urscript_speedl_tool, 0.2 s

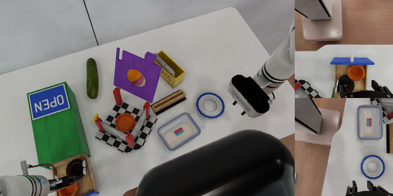R 282 633 259, 0 100 0, -52 0 85, 33. L -239 663 38, -1 99 10, -94 3 -35, 62. Camera 767, 0 91 41, 100 0 0

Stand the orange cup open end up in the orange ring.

speedl(in_tool([0.000, 0.000, 0.000, 0.00, 0.00, 0.00]), a=5) # right
rq_move(117) # right
speedl(in_tool([0.018, -0.002, 0.016, -0.12, 0.16, -0.03]), a=5) # left
rq_move(0) # left
